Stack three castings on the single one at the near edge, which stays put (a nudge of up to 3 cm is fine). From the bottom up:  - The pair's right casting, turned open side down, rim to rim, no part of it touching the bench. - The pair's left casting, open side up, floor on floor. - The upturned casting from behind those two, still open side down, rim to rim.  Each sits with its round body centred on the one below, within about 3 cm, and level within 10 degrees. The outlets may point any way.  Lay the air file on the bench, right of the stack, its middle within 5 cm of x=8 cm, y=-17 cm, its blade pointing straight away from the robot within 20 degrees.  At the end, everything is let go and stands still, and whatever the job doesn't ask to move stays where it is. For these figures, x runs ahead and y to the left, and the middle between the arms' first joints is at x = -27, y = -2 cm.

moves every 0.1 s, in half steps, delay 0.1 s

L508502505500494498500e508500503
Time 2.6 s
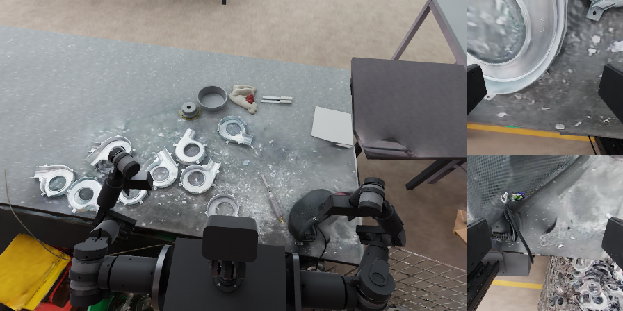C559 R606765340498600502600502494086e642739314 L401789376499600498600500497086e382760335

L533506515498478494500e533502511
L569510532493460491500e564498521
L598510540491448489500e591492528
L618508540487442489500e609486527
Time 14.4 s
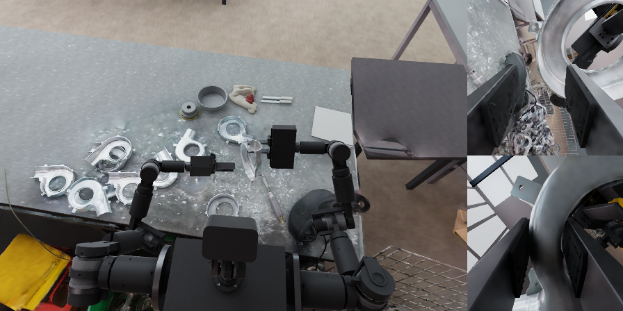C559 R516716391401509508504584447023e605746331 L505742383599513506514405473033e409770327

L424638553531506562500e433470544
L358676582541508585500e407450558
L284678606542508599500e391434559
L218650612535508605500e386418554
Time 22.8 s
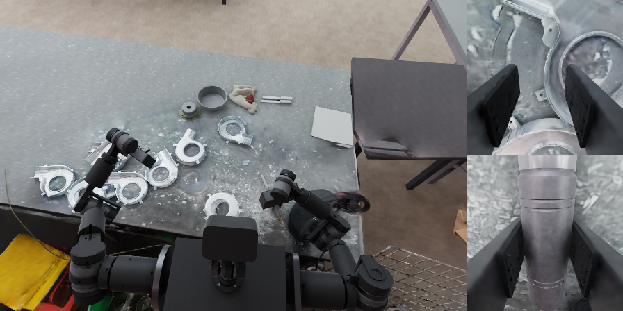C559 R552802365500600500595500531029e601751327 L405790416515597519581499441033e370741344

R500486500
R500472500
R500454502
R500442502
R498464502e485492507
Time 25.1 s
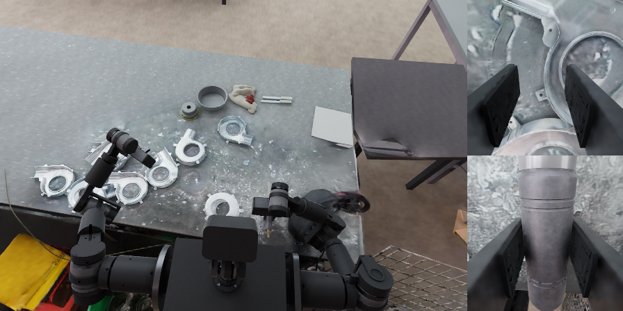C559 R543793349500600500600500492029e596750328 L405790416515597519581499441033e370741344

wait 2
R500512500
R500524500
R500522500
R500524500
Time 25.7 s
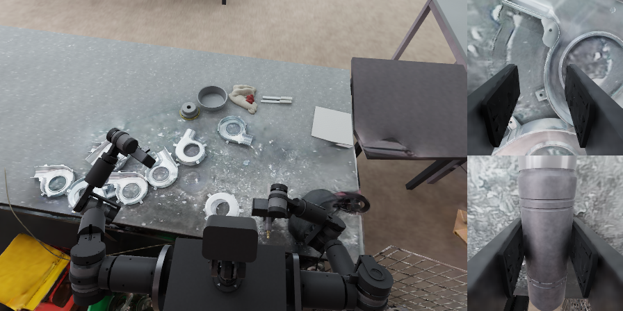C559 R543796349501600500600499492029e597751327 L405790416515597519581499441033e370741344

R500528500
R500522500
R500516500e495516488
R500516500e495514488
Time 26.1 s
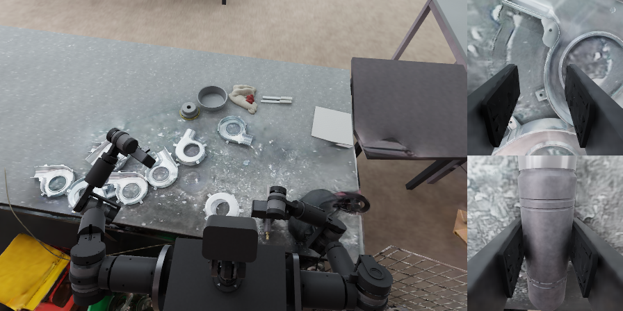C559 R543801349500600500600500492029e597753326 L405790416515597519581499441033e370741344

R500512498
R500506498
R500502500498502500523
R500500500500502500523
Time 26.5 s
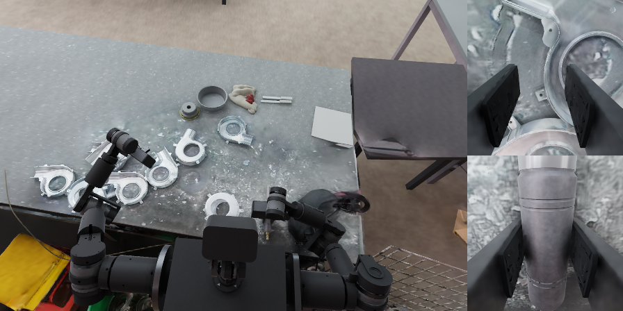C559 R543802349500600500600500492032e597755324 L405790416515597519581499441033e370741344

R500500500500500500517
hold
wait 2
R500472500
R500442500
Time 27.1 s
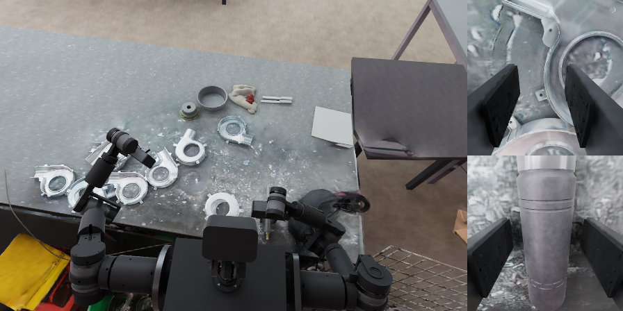C559 R543801349500600500600500491052e597754325 L405790416515597519581499441033e370741344

R502420502502500502508
R506412501502500502508
R531410505507500509500
R553410508511500515500
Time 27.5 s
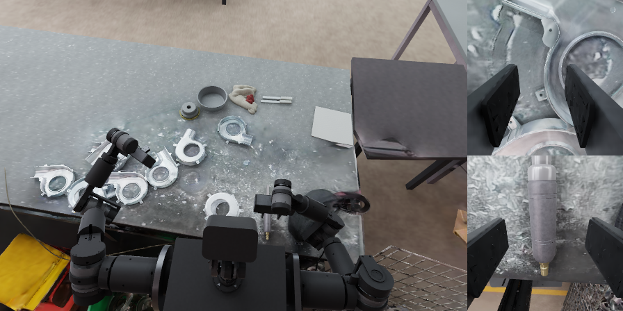C559 R544785349498600501600502491059e596748329 L405790416515597519581499441033e370741344

R571416510511500517500
R579420511513500517500
R583426513513502517500
R581430513511500517500
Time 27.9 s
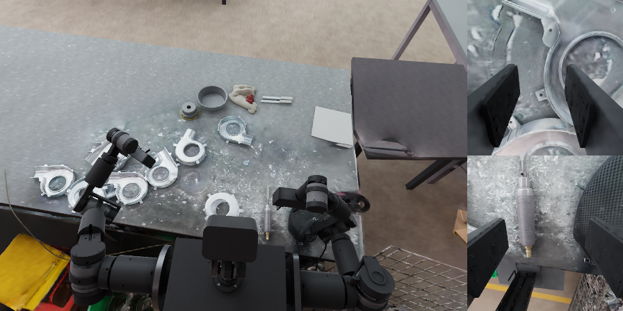C559 R559767351485598510598515492059e607745330 L405790416515597519581499441033e370741344

R547460508507500509500
R512490501e520490498
Re510494499
hold
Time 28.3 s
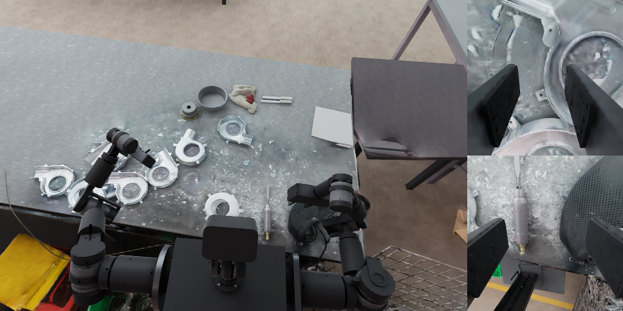C559 R567760353480597514597521493059e615742330 L405790416515597519581499441033e370741344

hold
hold
L500510500
L502518498502500502500
L502524496
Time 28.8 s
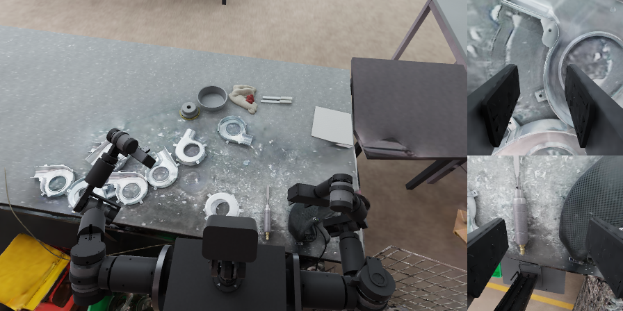C559 R567760353480597514597521493059e615742330 L405791416515597520581500441033e370742344

L502528498
L500520500
L500518500
L500524500
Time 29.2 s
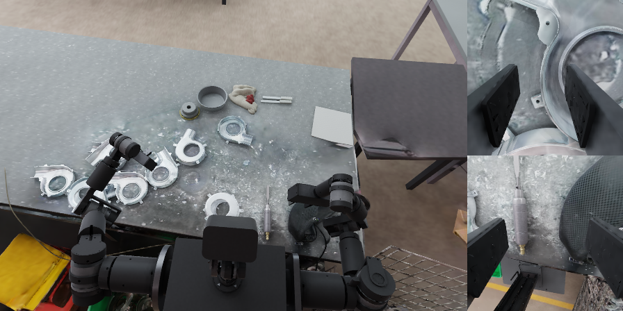C559 R567760353480597514597521493059e615742330 L406795415514597520581500441033e370744342

L500520498
L500516498
L500516500
L500510500500500500467
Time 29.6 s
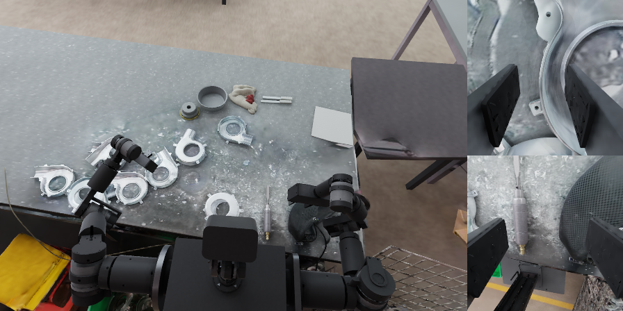C559 R567760353480597514597521493059e615742330 L405799415514597520581500441033e370746341

L500502500500500500467
L500500500500500500489
hold
hold
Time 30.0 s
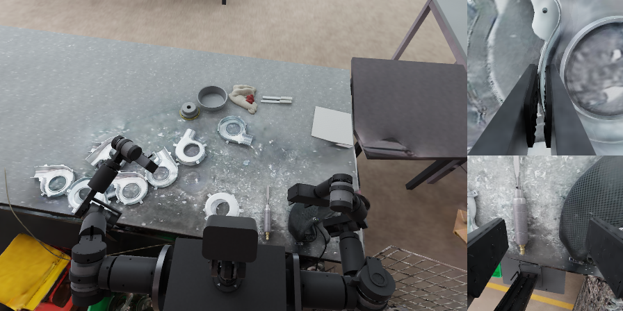C559 R567760353480597514597521493059e615742330 L406800415514597520581501441004e370746341

hold
L511486491
L525472484
L521454486
L511438493
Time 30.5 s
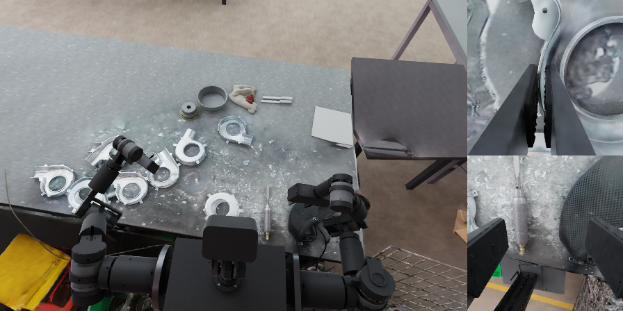C559 R567760353480597514597521493059e615742330 L408797413514597520581501441004e370746342

L521434492500506500497
L533438487500510500497
L545444482500514500497
L554448477500518500497
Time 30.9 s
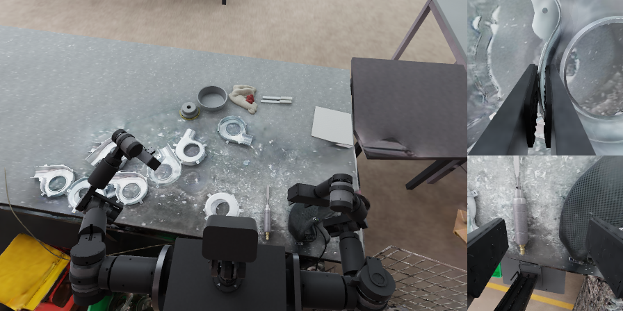C559 R567760353480597514597521493059e615742330 L413784410515597519578500437004e372741345

L535470487502510500497
L510492497
hold
hold
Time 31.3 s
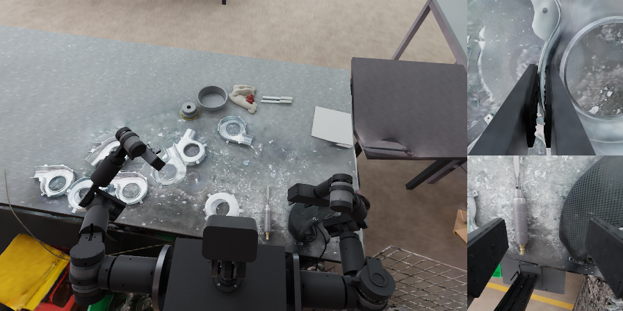C559 R567760353480597514597521493059e615742330 L420778408516597518574501432004e375739348

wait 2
L522502496498506498497e510498505
L581510483496524496497e540500517
L651514461494544497497e577502528
L703512433494560497497e605498531
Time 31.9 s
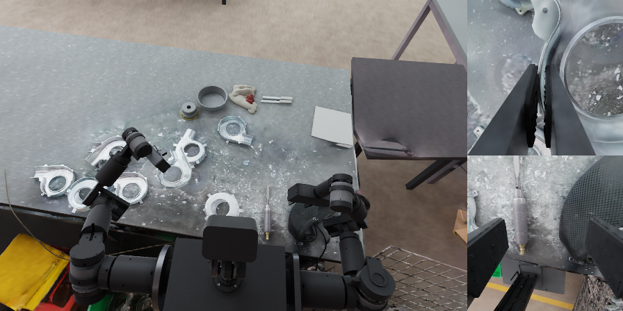C559 R567760353480597514597521493059e615742330 L431780405519597514565498424004e381739349

L721504409498568496497e621490528
L712494396500568498497e624484520
L684488392502564500497e617478510
L639486406504550500497e593478502
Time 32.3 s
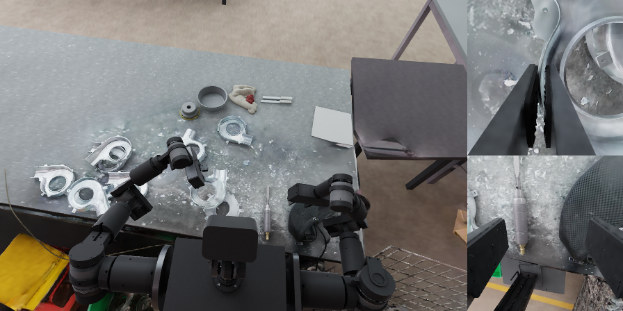C559 R567760353480597514597521493059e615742330 L475781386524597502522496402004e404737354

L581490441502530500497e556486499
L532494477502512500497e522494498
L506498496
hold
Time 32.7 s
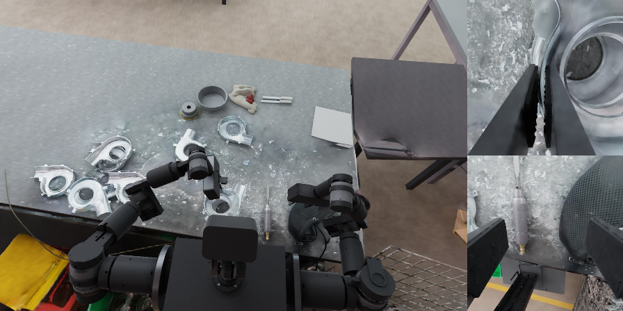C559 R567760353480597514597521493059e615742330 L490779375524597498502498400004e416734355

hold
hold
L498510500
L496518500500498502497
L496522500
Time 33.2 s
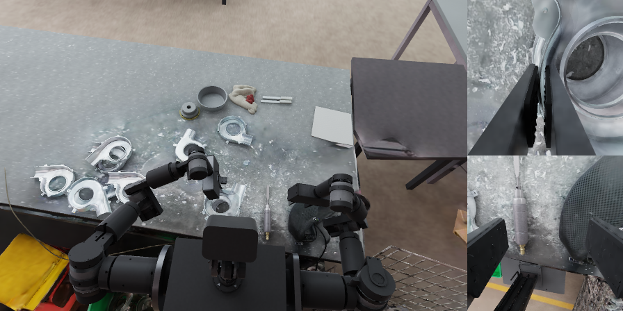C559 R567760353480597514597521493059e615742330 L490780375524597499503498400004e415735354

L498522500
L500516500e507522489
L500510500e509520489
L500508498
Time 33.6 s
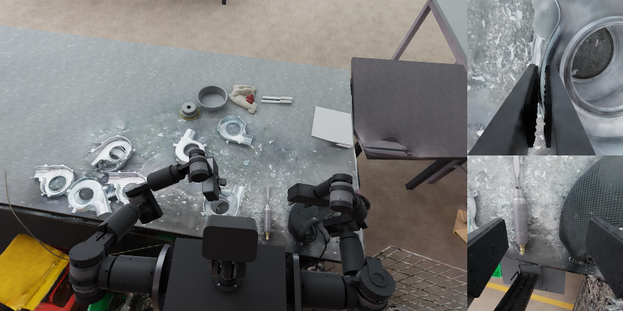C559 R567760353480597514597521493059e615742330 L489785375523597499504498400004e415738353

L500504500
L500502500500500500523
L500500500500500500523
L500500500500500500511
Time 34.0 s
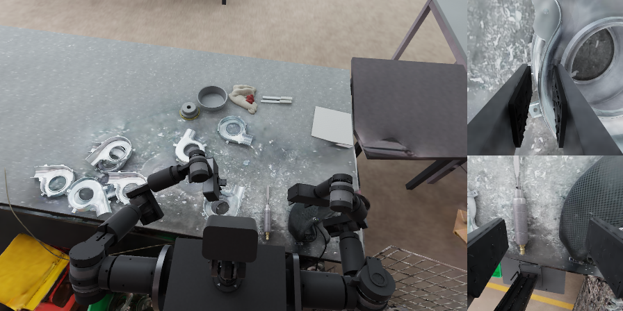C559 R567760353480597514597521493059e615742330 L489785375523597499504498400020e416739353

hold
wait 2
L500470500
L500440500
L490426527502488496536
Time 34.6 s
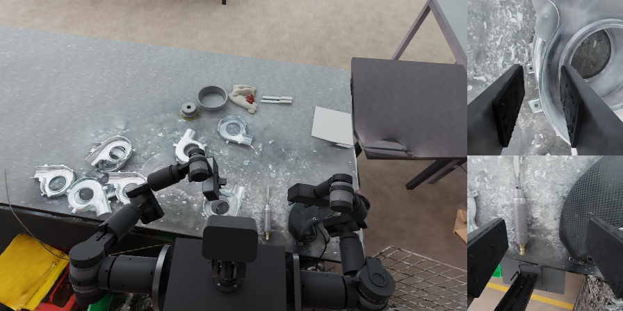C559 R567760353480597514597521493059e615742330 L489781375523597499504498400026e416737353

L476424554503478494536
L483456538504486496514
L495490510
L500502500
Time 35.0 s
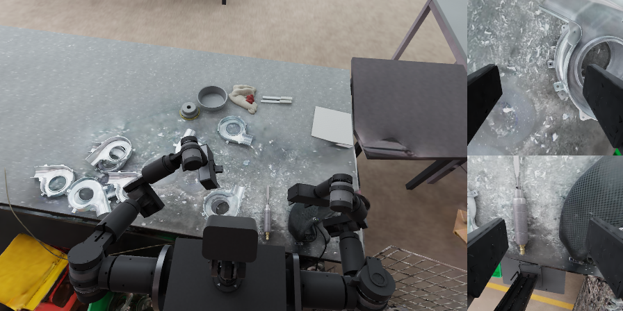C559 R567760353480597514597521493059e615742330 L487769382526596504513500401062e415731356

hold
hold
L499504512500494498500e496502500
L496520547501478492500e484510499
L485540590503458486500e468522497
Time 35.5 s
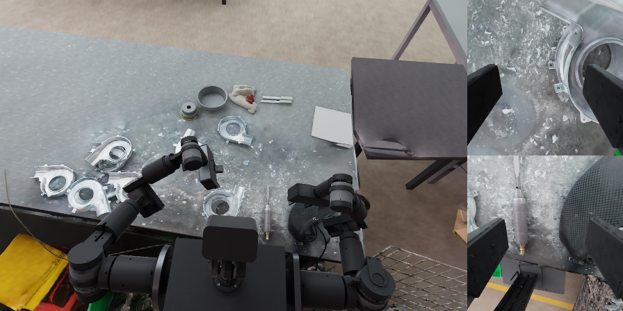C559 R567760353480597514597521493059e615742330 L487770384528596505517500402062e414732356

L468554625505444484500e457528496
L446562643507438483500e451528492
L426564647511438483500e449530490
L415560632511446487500e453528488
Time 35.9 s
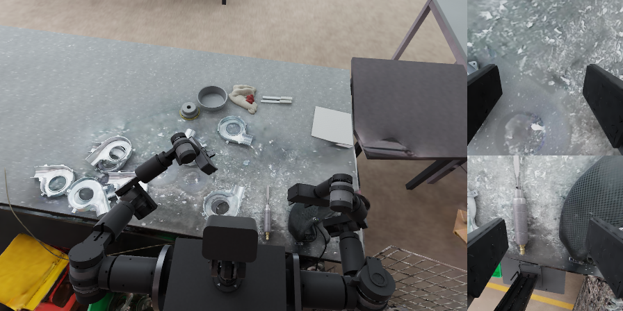C559 R567760353480597514597521493059e615742330 L479781411534591522556499417062e406737354

L420548601509460491500e463520491
L447528561508476495500e477512494
L478512522504490500500e492504497
L496502504
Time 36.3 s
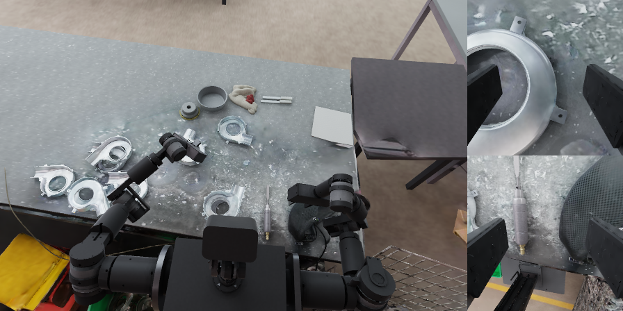C559 R567760353480597514597521493059e615742330 L465790430532588536575500434062e398741353

hold
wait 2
L502510500
L504520500498502500500
L502526500
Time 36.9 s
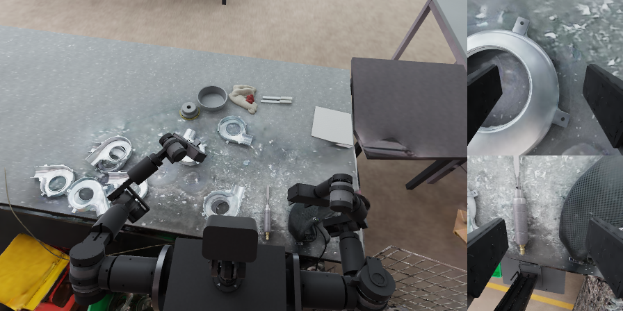C559 R567760353480597514597521493059e615742330 L465791430531588536576500435062e398741352

L502526500
L500518500
L500518500
L500524500
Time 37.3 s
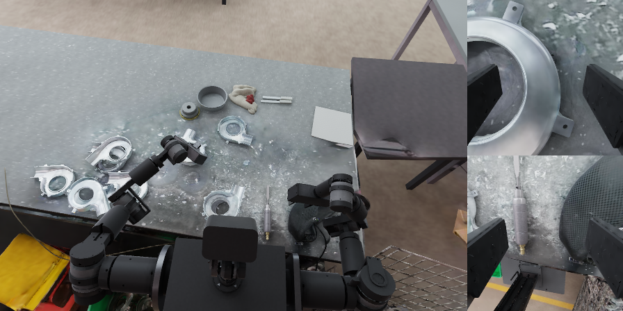C559 R567760353480597514597521493059e615742330 L465796430532588536575499434062e399743352

L500520500
L500516500
L500516500
L500510498500500500460
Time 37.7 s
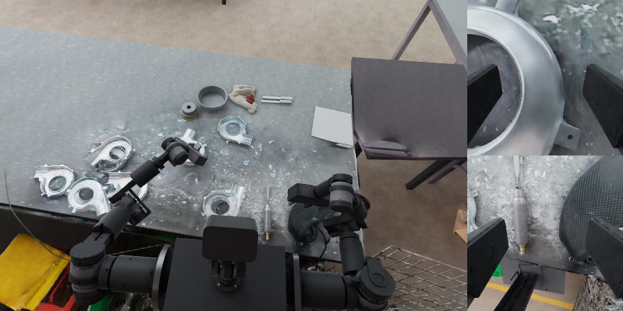C559 R567760353480597514597521493059e615742330 L465799430532588536575499434062e399744351

L500502500500500500460
L498502500500500500461
L500500500500500500468
L500500500500500500468
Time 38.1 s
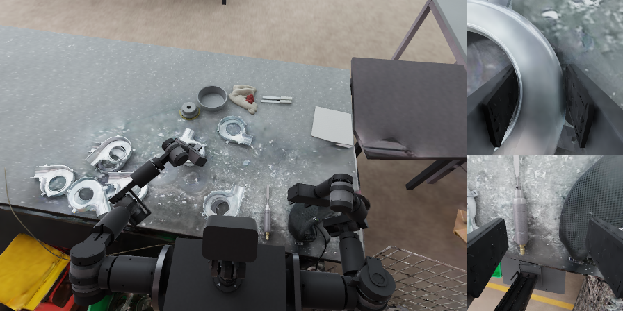C559 R567760353480597514597521493059e615742330 L465800430532588536576499434033e399745351

L500500500500500500468
L500486500
L500472500
L498454500
L500438502
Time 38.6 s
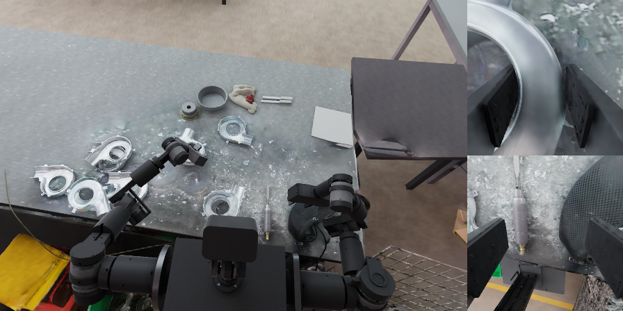C559 R567760353480597514597521493059e615742330 L465797429532588535575499434032e399743352

L506418475502510500490
L514406451502520500490
L516428447500522500490
L514450453500520500490
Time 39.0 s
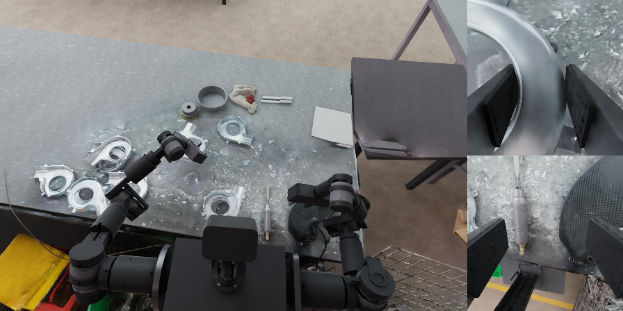C559 R567760353480597514597521493059e615742330 L468780423535588533569500427032e397739354

L512460453500518500490
L514460453500518500490
L508476473500510500490
L501494494
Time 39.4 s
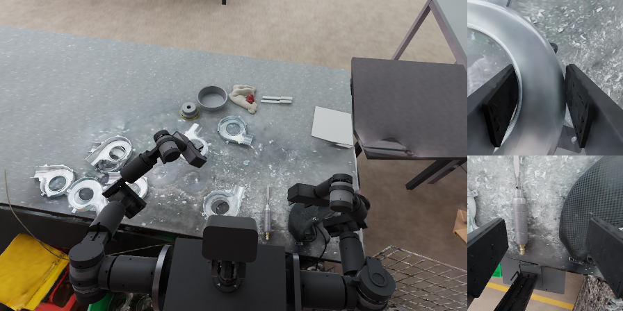C559 R567760353480597514597521493059e615742330 L470772413539588528559499419032e395737354

hold
hold
hold
L520500474500514500490e502502500
L566500402498546500490e510504499
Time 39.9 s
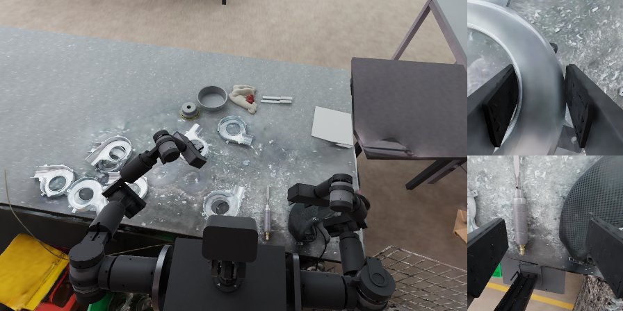C559 R567760353480597514597521493059e615742330 L471771412539588527557499418032e396737354

L601502311496582502490e518506500
L601504245496606502490e524508500
L563506226494610502490e526510498
L522504259494596501490e524510498
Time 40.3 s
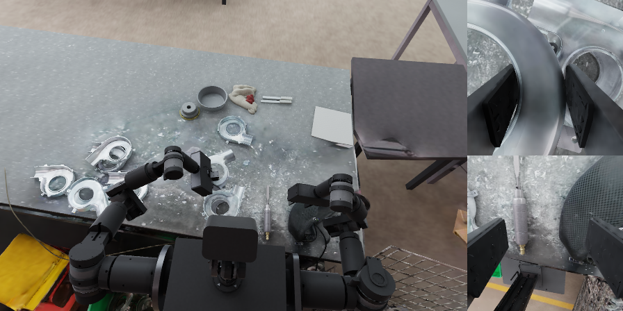C559 R567760353480597514597521493059e615742330 L489772370546589497497498400032e399738354

L499502346496562500490e514506499
L497500442498524500490e506502499
L499500490
hold
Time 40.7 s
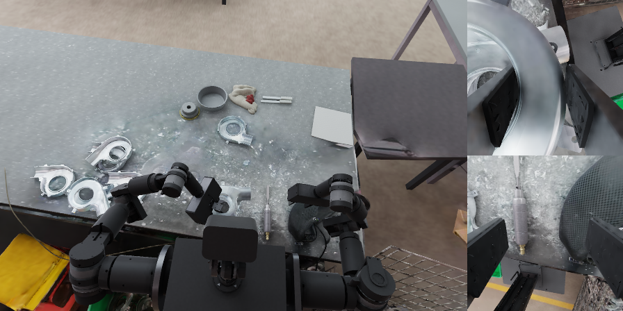C559 R567760353480597514597521493059e615742330 L490773342540589478460495408032e402739354

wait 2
L500510502
L498520502500502498490
L498524502e508540479
L500524502e514546477
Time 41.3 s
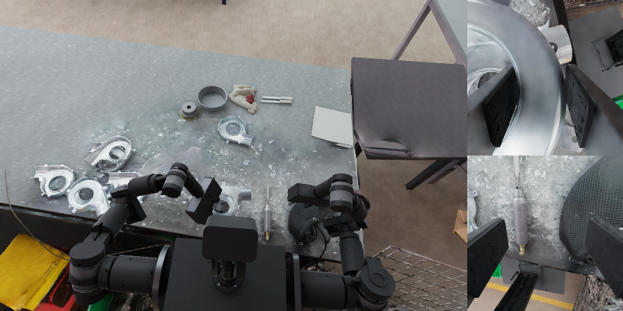C559 R567760353480597514597521493059e615742330 L490775343541588478460496409032e401741353

L502516498
L500512498
L500508500e513524487
L500504500e519526484
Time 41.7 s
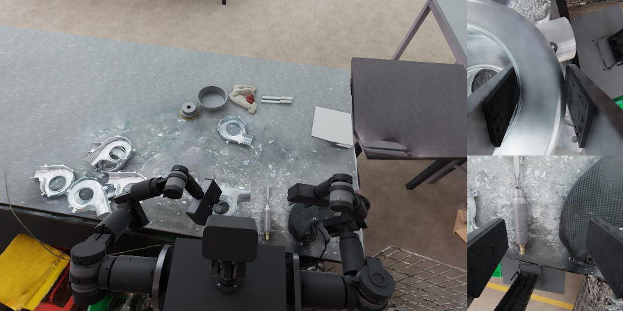C559 R567760353480597514597521493059e615742330 L490778343541588478459496409032e403747350

L502502500498500500523
L500500500498500500523
L500500500500500500517
hold
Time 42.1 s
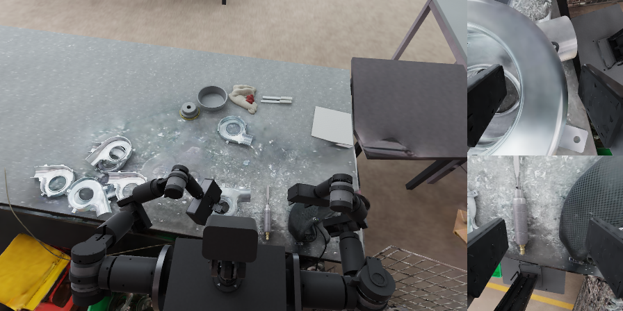C559 R567760353480597514597521493059e615742330 L490779343541588478459496409054e405749349

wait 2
L500470500
L500440500
L502408500500500498508
L500390500500500500508
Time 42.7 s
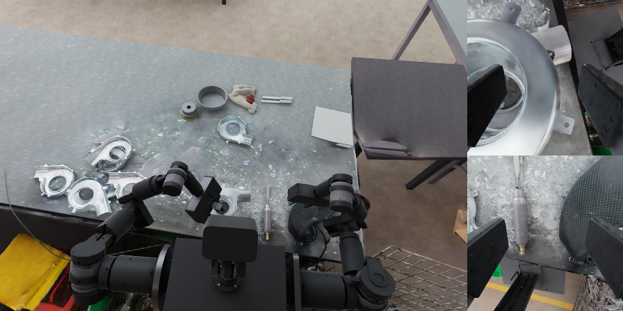C559 R567760353480597514597521493059e615742330 L490770343541588477459495409057e407745351

L500434500
L500482500
hold
hold
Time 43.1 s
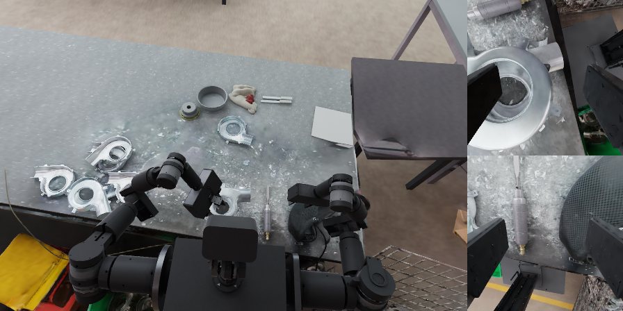C559 R567760353480597514597521493059e615742330 L490758343542588478459496409062e411737354

hold
hold
hold
hold
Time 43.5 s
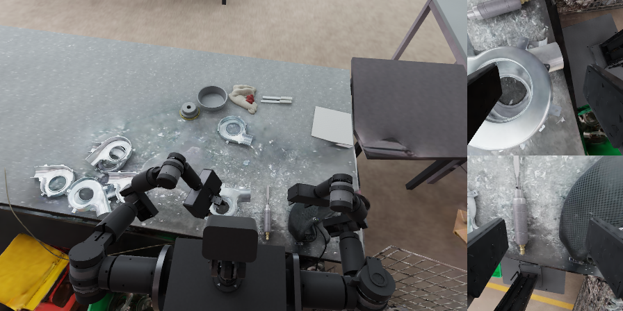C559 R567760353480597514597521493059e615742330 L490758343542588478459496409062e411737354

hold
hold
hold
hold
